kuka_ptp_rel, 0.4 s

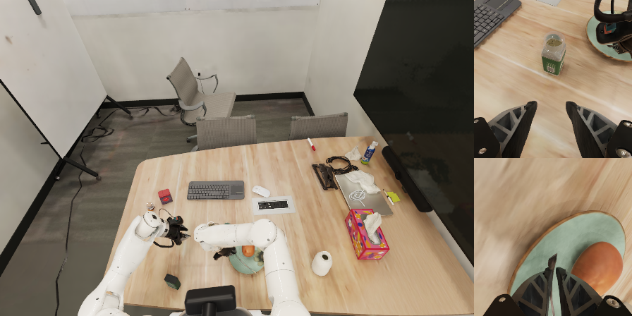R joints -1 -88 -34 -73 167 45 -80, 405 -72 37, 7 -47 -88, 48 -76 44, 6. L joints 49 -43 -52 -90 -8 45 -67, 487 157 133, 23 -53 -82, -92 -40 0, 35. Camera -122 -66 1248, 70 -4 -71, -9 -100 -3

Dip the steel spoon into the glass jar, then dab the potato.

R: PTP_REL {A1 1.03, A2 -1.62, A3 -3.21, A4 0.99, A5 0.09, A6 -0.38, A7 3.44}
R: GRIP(19.5)
L: GRIP(34.1)
